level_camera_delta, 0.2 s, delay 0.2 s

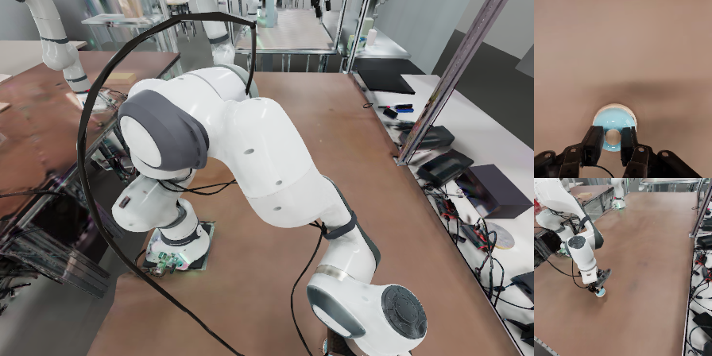R 193 730 75, -2 100 -2, -11 -3 -99, 20. Camera 776, 0 72 69, 100 0 0

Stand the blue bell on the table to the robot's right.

R503501501503499498481
